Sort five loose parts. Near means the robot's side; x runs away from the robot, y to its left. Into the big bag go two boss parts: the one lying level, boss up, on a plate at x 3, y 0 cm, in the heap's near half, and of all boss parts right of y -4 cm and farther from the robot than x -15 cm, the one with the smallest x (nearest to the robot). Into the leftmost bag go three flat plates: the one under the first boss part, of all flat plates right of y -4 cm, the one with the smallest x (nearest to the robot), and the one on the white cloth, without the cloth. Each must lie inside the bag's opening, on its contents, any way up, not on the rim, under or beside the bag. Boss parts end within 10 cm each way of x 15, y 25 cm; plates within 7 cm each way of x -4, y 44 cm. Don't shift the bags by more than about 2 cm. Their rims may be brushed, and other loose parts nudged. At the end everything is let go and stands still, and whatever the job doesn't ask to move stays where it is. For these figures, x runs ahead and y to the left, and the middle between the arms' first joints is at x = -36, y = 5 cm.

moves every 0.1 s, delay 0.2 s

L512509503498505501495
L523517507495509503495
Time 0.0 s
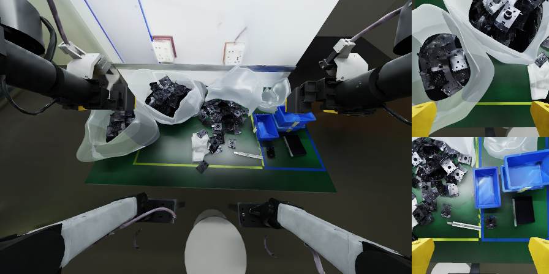C561 R566564308501589545600501496094 L430566314505590543600497497094

L532523510494512504491
L533525511493512504493
L532526511493511504500
L520517508496507503500
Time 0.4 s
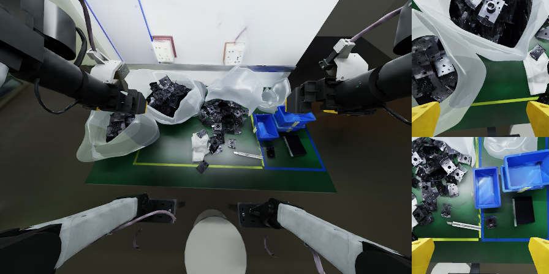C561 R566564308501589545600501496094 L438571316507592538599499485085

L520516508496507503492
L524518509496508504492
L532524511494511504500
L522519507495507503500
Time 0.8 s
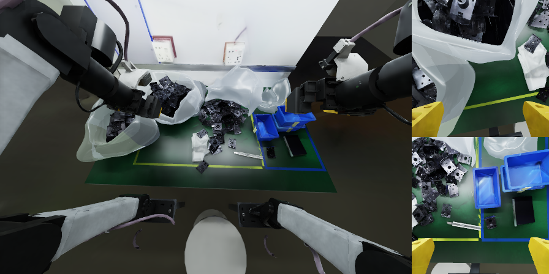C561 R566564308501589545600501496094 L445577318508595532597501475079

L521518507495507503493
L525518509496509503493
L533523512494512504500
L523516509496508503500
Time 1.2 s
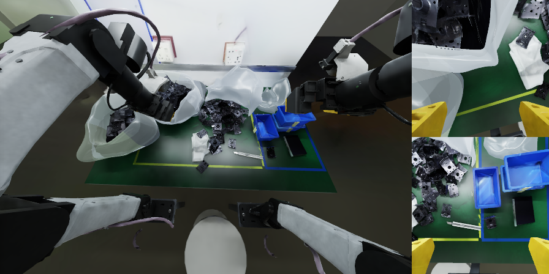C561 R566564308501589545600501496094 L455584320508597523593502462071

L523513510498509503492
L527511513499511503492
L535516516497514503500
L525510514499510502500
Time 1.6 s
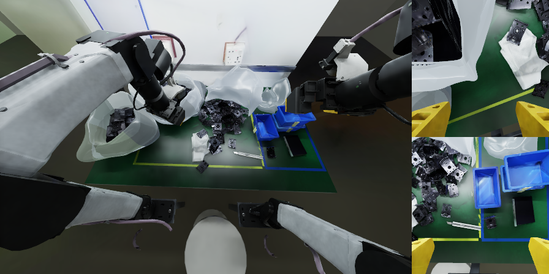C561 R566564308501589545600501496094 L464592321506599514588501453063

L525509514500510502493
L529508516500511501493
L537514518498514502500
L526511513498510501500
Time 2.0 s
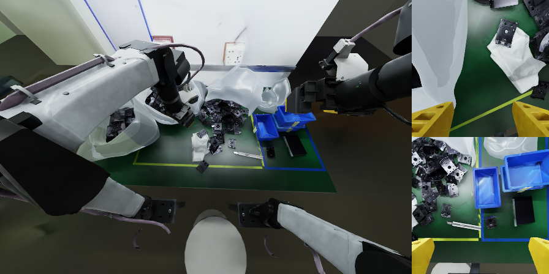C561 R566564308501589545600501496094 L471599323504600507583501444058

L525512511498511502492
L527512513498513502492
L533518514496515502500
L527525511497512502500
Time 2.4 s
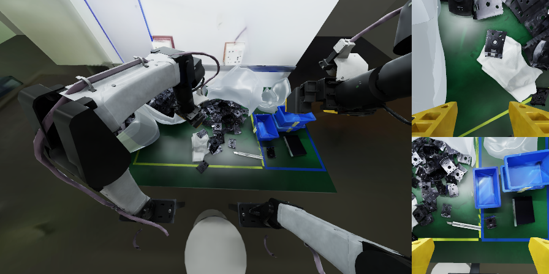C561 R566564308501589545600501496094 L481606327502600502575500434049

L520524508499508501500
L515519507501505500500
L512516505501504499500
L508518502499503500500
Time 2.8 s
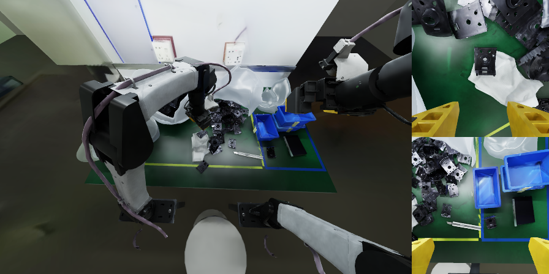C561 R566564308501589545600501496094 L488614330499600497567499426047

L504518499
L503518499
L503516498
L503514499
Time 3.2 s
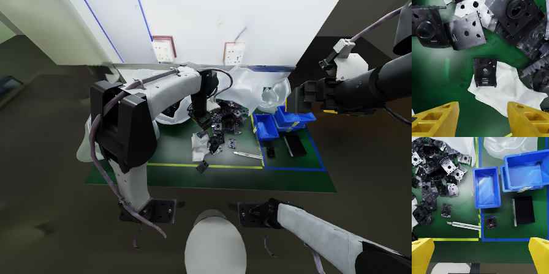C561 R566564308501589545600501496094 L490618331499600498566499425047

L503514498
L504514498
L503513498
L503510498
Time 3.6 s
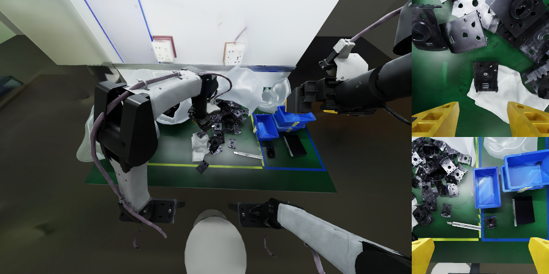C561 R566564308501589545600501496094 L490621331499600498566499425047

L503507498
L503506498
L503505498
L503505498
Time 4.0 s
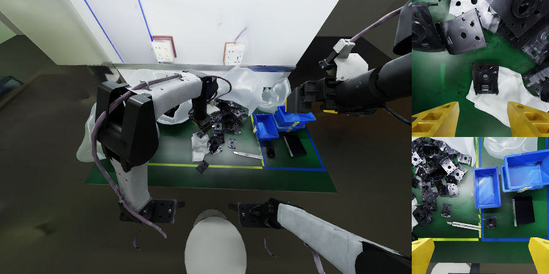C561 R566564308501589545600501496094 L490623331499600498566499424047

L503504499
L502504499
L502504499
L502503499
L502503499
L502503499
L502503499
L502503499
L502503499
L502503499
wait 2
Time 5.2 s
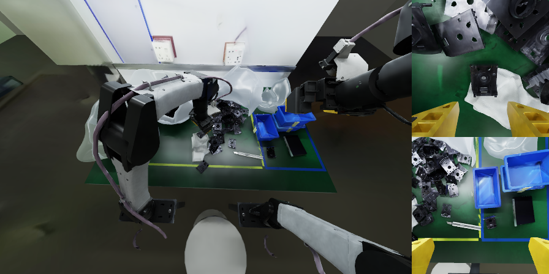C561 R566564308501589545600501496094 L491624331499600497565499424047

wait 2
L501509500
L501517501
L500515499
L499514498499499501500
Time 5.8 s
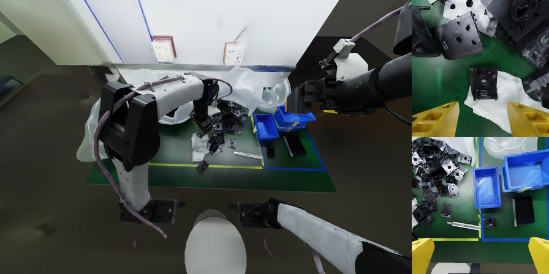C561 R566564308501589545600501496094 L491626331499600498565499424047

L500512499
L500513500
L499511499
L499509499
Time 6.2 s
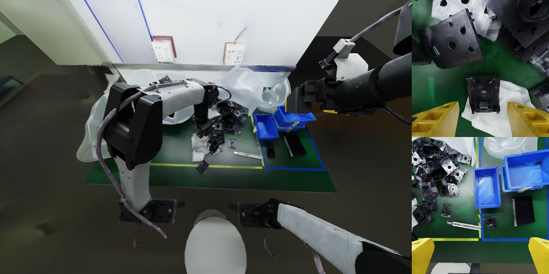C561 R566564308501589545600501496094 L491631331499600498564499424047

L500507500
L500507500
L499506500
L499506499
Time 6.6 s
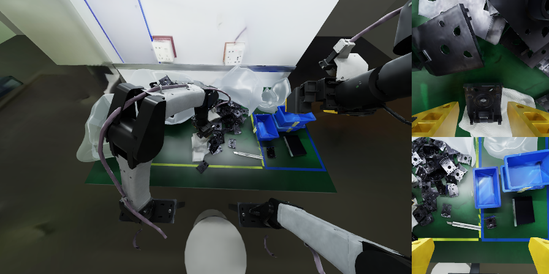C561 R566564308501589545600501496094 L491634331499600497564499424047

L500505500
L499504500
L499503500
L499503500
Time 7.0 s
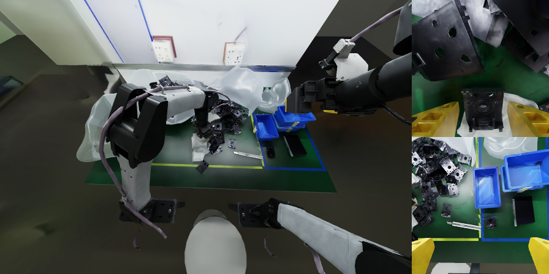C561 R566564308501589545600501496094 L491636331499600497564499423047

L499503500
L499503500
L499503500
L499502500
L499502500
L499502500
L499502500
L499502500
L499502500
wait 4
L500501500500499500495
L500501500500499500495
L499501500500499500490
L499501500500499500490
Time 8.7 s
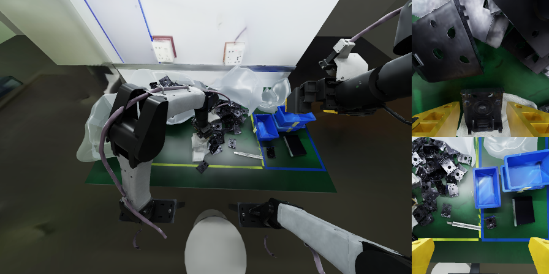C561 R566564308501589545600501496094 L491636331499600497565498424044

L499502500500500500490
L498501500500500500490
L498501500500500501495
L498502500500500501495
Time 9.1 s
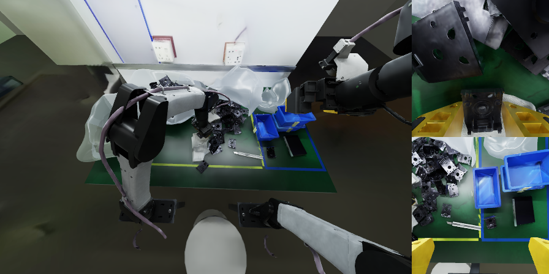C561 R566564308501589545600501496094 L492636330500600497566498425036

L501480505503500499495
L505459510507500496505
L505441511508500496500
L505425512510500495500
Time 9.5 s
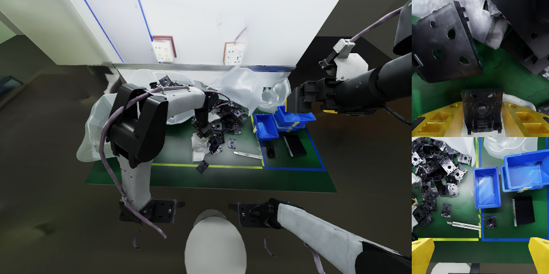C561 R566564308501589545600501496094 L492636330499600497566498425036

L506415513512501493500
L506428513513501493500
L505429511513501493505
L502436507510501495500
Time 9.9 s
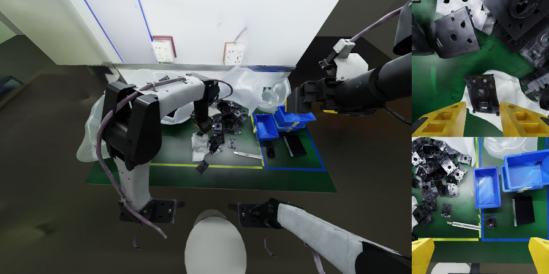C561 R566564308501589545600501496094 L492624330499600497566498425031

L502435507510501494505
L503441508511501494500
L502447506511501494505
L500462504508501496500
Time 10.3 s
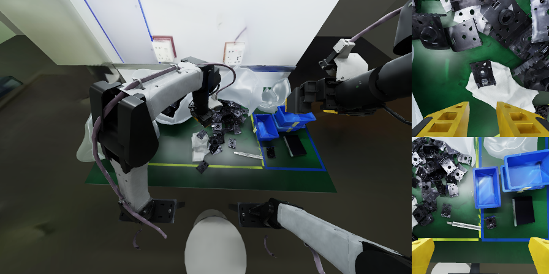C561 R566564308501589545600501496094 L492613331501600499566499425025

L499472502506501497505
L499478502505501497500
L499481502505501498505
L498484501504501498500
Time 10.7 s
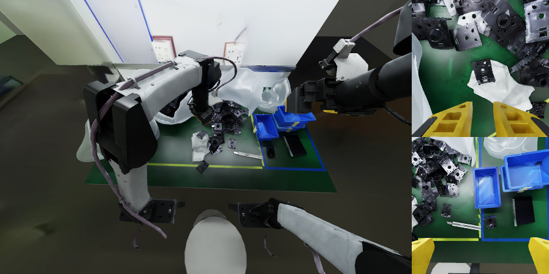C561 R566564308501589545600501496094 L492610331501600500566499425019

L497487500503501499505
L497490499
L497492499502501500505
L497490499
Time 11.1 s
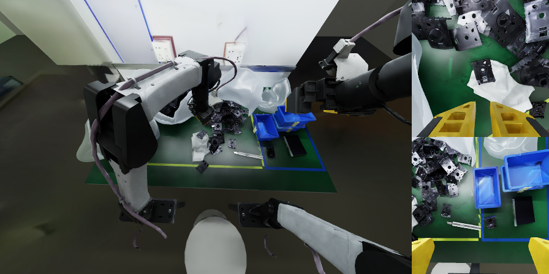C561 R566564308501589545600501496094 L492610331501600500566499425013

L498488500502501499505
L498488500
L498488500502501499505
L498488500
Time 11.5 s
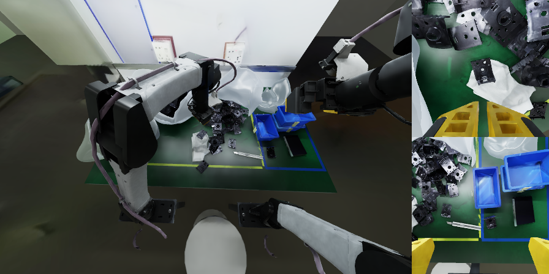C561 R566564308501589545600501496094 L492611331501600499566499425006

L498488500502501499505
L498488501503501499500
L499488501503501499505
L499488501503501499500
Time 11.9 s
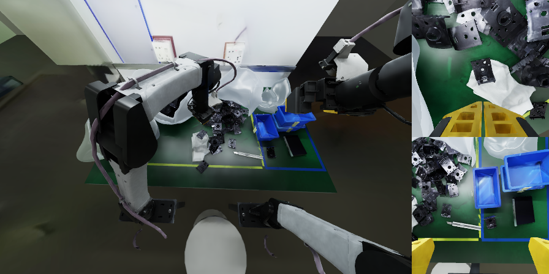C561 R566564308501589545600501496094 L492611331501600499566499425000

L499488501503501499500
L499488501503501499500
L499488501503501499500
L499488501503501499500
L500488501503501498500
L499504500501494499526
L498520498500488500526
L497523496498488500514
L496529494496485501522
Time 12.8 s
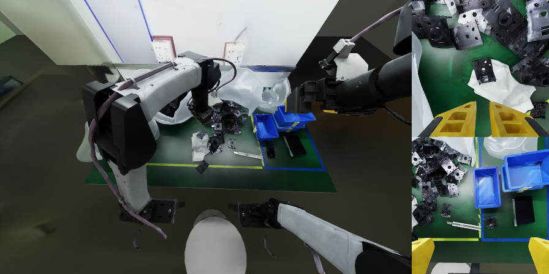C561 R566564308501589545600501496094 L492611331501600501567500426019

L497534496497483501521
L497539495497486501510
L497538495497491501500
L498529495497495501500
